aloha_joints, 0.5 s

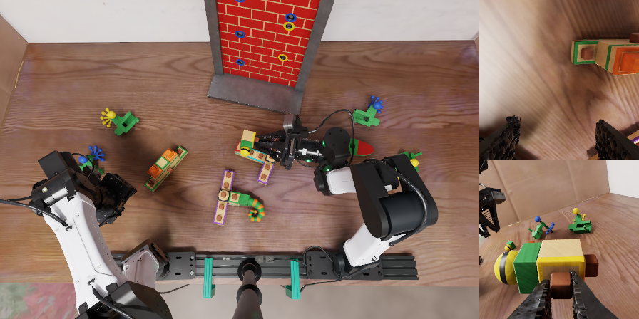R joints 13 103 28 77 -66 15, 302 -25 166, 21 98 -2, 95 -21 -22, 13. L joints 34 61 50 -73 15 -19, 162 315 135, 22 -13 -97, 77 -58 25, 50. Camera 0 21 873, 34 1 -94, 0 -100 -1
[0.600, 1.069, 0.871, -1.278, 0.265, -0.324, 0.53, 0.229, 1.803, 0.482, 1.352, -1.159, 0.254, 0.14]

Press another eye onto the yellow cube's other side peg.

[0.922, 0.849, 0.637, -1.020, 0.179, 0.082, 0.55, 0.225, 1.804, 0.488, 1.358, -1.160, -0.101, 0.00]
